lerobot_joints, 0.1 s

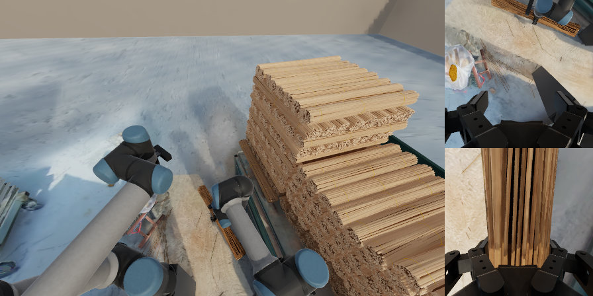R joints -157 0 87 -178 -93 -5, 453 31 281, 2 -4 -100, 48 -88 4, 67. L joints -204 -116 117 -90 -90 18, 332 299 1043, -2 2 -100, -68 -74 0, 85. Camera -94 27 1697, 69 -3 -72, -5 -100 0
{"right_j1.pos": -156.7, "right_j2.pos": -0.4, "right_j3.pos": 87.4, "right_j4.pos": -177.5, "right_j5.pos": -92.7, "right_j6.pos": -5.2, "right_grip.pos": 78, "left_j1.pos": -204.2, "left_j2.pos": -115.6, "left_j3.pos": 116.5, "left_j4.pos": -89.7, "left_j5.pos": -89.6, "left_j6.pos": 18.3, "left_grip.pos": 100}

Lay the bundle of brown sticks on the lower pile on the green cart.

{"right_j1.pos": -156.6, "right_j2.pos": -6.4, "right_j3.pos": 93.1, "right_j4.pos": -177.0, "right_j5.pos": -93.1, "right_j6.pos": -6.2, "right_grip.pos": 31, "left_j1.pos": -204.2, "left_j2.pos": -115.6, "left_j3.pos": 116.5, "left_j4.pos": -89.7, "left_j5.pos": -89.6, "left_j6.pos": 18.3, "left_grip.pos": 100}
